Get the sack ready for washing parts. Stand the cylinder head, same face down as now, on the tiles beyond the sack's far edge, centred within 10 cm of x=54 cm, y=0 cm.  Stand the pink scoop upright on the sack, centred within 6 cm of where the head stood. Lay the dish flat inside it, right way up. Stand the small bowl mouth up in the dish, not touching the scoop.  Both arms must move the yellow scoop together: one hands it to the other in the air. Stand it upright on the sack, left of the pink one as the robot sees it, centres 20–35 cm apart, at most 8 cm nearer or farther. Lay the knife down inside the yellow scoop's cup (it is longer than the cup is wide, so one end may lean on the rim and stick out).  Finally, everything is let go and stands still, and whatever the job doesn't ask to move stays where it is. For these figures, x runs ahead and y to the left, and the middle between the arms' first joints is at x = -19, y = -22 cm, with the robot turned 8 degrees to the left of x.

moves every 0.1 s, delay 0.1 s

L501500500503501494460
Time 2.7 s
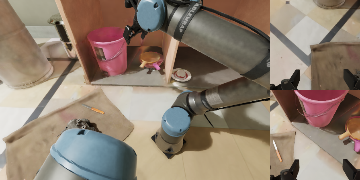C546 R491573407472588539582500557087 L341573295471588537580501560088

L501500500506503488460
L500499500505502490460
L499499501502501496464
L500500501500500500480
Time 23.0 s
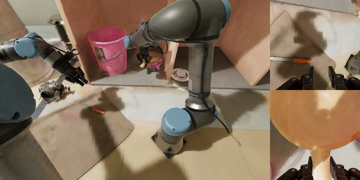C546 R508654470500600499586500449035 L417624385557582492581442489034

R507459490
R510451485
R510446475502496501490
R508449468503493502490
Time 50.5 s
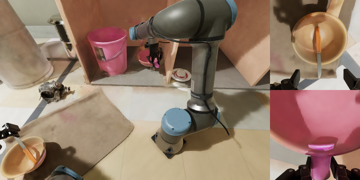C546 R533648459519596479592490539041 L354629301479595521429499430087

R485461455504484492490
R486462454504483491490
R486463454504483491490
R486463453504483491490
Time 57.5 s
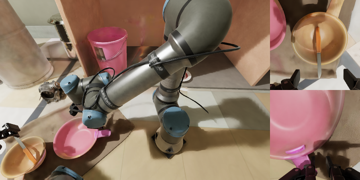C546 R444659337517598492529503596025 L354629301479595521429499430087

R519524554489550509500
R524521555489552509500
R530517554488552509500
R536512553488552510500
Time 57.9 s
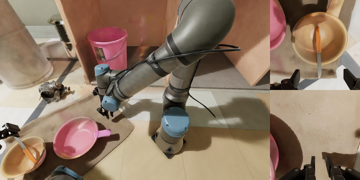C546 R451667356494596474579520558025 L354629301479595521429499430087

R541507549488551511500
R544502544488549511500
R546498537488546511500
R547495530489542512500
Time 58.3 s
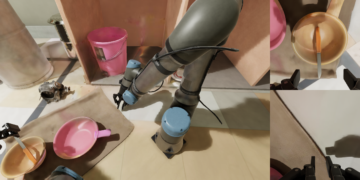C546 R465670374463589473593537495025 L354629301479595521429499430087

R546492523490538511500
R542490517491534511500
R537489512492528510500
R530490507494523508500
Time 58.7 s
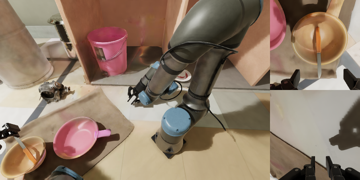C546 R482666382441579486573545449025 L354629301479595521429499430087

R523492504496516506500
R513495502497510504500
R506497501499504502500
hold
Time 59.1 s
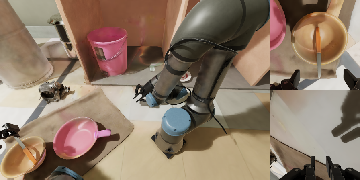C546 R489664384433574494558547434025 L354629301479595521429499430087

hold
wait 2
R502500504501501500500
R509499515503505501500
R520498532507510502500
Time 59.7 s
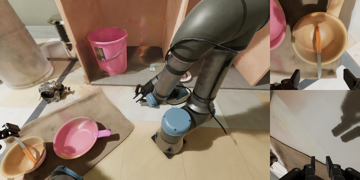C546 R490664385433574495557548433025 L354629301479595521429499430087

R533497548511516503500
R548496559514520503500
R564495563516523502500
R581495563518526501500
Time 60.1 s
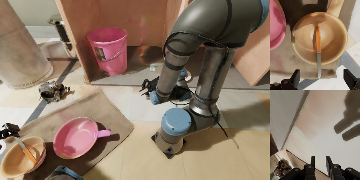C546 R503662402432571520541559431025 L354629301479595521429499430087

R595495556520528499500
R607496545520529497500
R612495530519528494500
R613496515518528493500
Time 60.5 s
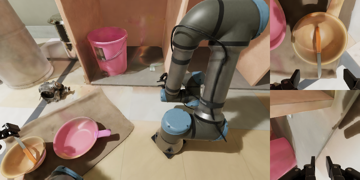C546 R538660422447562558519575437025 L354629301479595521429499430087

R607496501516526492500
R596498490514524492500
R580498485511519492500
R560499484508515494500
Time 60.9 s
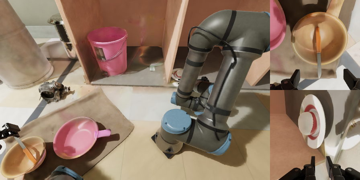C546 R576659422476551582508586449025 L354629301479595521429499430087

R536499489505509496500
R515499494502504498500
R504500499
hold
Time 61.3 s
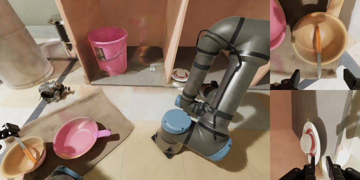C546 R588659419487547587507588453025 L354629301479595521429499430087

hold
hold
R500509517
R496525548
R492532560
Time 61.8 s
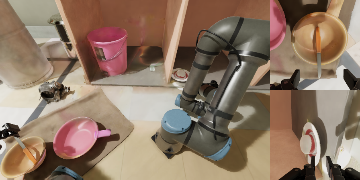C546 R588661422488547587507588453025 L354629301479595521429499430087

R493521538
R498507511
hold
hold
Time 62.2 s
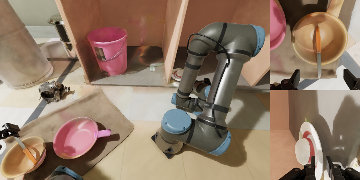C546 R587667435487547587507588453025 L354629301479595521429499430087

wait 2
R499500500500500500474
R499500500500500500474
R500500500500500500475
R500500500500500500489
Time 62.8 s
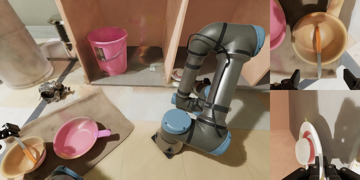C546 R586667435487547587507588453010 L354629301479595521429499430087

R500500500500500500492
R500500500500500500492
R501489498504500501492
R501477496508500501492
R506462486512500502492
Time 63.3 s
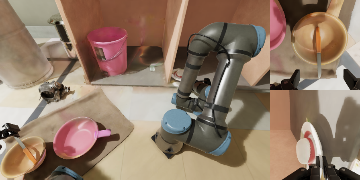C546 R587667435487547588507589454008 L354629301479595521429499430087

R509455479513501502493
R510454465508502504494
R506459459503502506495
R502461453498502507495
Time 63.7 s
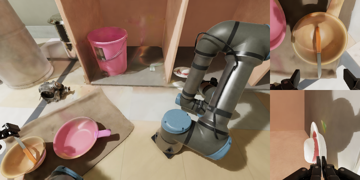C546 R590650426487533593502594467005 L354629301479595521429499430087

R499462454498502507495
R493460455498501506495
R490459457499500506495
R484456461500498505495
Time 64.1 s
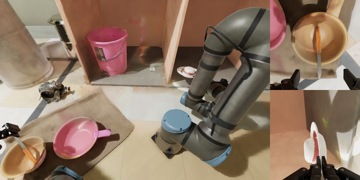C546 R589636409486535593493593464005 L354629301479595521429499430087

R480455464500497505495
R473454470501496504495
R469454474502495503495
R465454481504494502495
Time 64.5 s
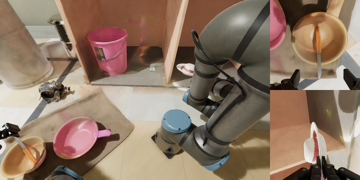C546 R581620396480533592488593464005 L354629301479595521429499430087

R463455485505493502495
R458456491506492502495
R456458494506491502495
R454459498506490501495
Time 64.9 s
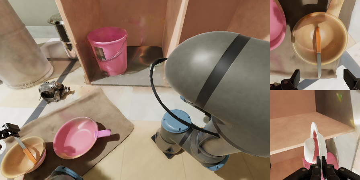C546 R567603391471527592489594469005 L354629301479595521429499430087

R454460501507490500495
R454462504507490500495
R454464506507490500495
R462470506506492500495
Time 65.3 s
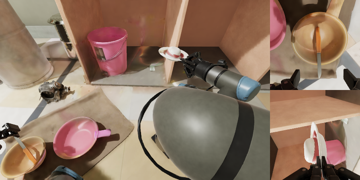C546 R550589391459519589492597476005 L354629301479595521429499430087

R469476505506494500495
R484487503503497500495
R492494501
hold
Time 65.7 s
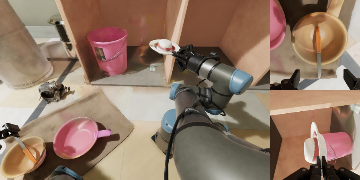C546 R540582393453514587494598481005 L354629301479595521429499430087

hold
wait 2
R498500501
R493502504500497499495
R484505508499492498495
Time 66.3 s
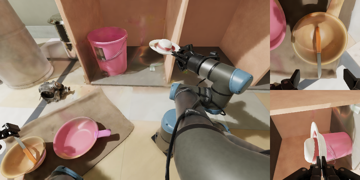C546 R540582393452514587494598481005 L354629301479595521429499430087

R475509512498488497495
R464511515497484497495
R454515517497482496495
R445519516497478495495
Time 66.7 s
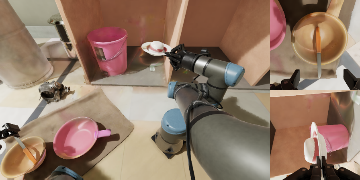C546 R530585398440518578501597477005 L354629301479595521429499430087

R436522512498476493495
R427525508498473493495
R419527501498471492495
R414531492498469492495
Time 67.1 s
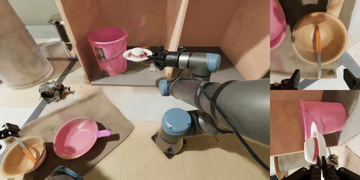C546 R505593402421526555516596477005 L354629301479595521429499430087

R410533481499468491495
R408536470500468491495
R409537459501467491495
R413539448502467491495
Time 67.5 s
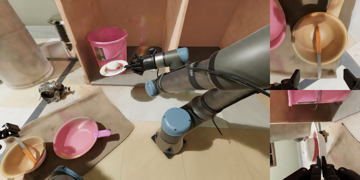C546 R472606394409537519534593487005 L354629301479595521429499430087

R419540439502467492495
R427540432503468492495
R437539428503469493495
R447538426504471494495
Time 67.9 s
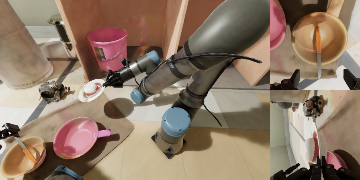C546 R443620371413546482546589507005 L354629301479595521429499430087

R458536427503474495495
R467532432503477496495
R476527440503480496495
R483523450503483497495
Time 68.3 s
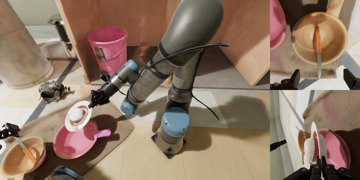C546 R430632347425552460546585523005 L354629301479595521429499430087

R489517462502487498495
R494511477501492499495
R497504490500497500495
R499501498
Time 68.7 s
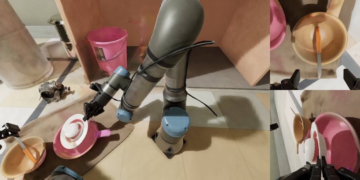C546 R425639332435555449544583534005 L354629301479595521429499430087

hold
hold
hold
R500506500
R498520500
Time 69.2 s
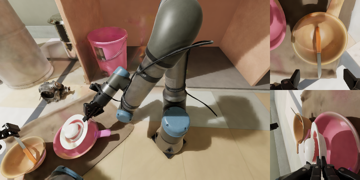C546 R424639332434555448543583534005 L354629301479595521429499430087

R498537501
R499547500
R502545500
R503532499
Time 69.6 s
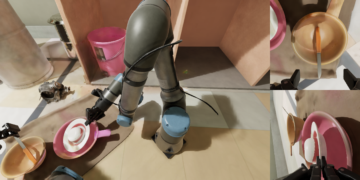C546 R424652332434555448543583534005 L354629301479595521429499430087

R503515499
R502504499
hold
hold
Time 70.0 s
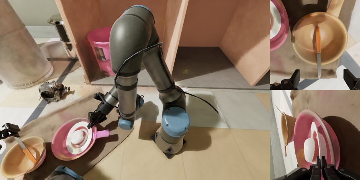C546 R425658332435555448543583534005 L354629301479595521429499430087

hold
hold
R500500500500500500514
R500500500500500500512
R508492507500500500512
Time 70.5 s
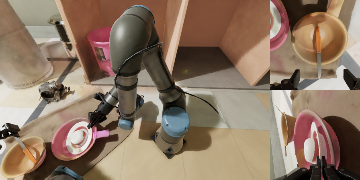C546 R425658332434555448543583534009 L354629301479595521429499430087

R516485513
R522479518
R522479517
R514487511
